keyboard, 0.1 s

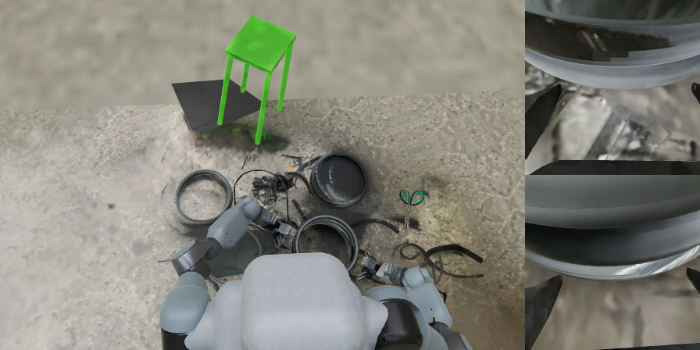R 346 1453 142, -67 68 30, 40 -1 91, 101. L 116 1456 240, 66 68 -31, -41 -1 -91, 101. Camera 1460, -2 94 35, 100 2 0

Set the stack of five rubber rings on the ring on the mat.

R> a1 f1 L> d1 f1 w1
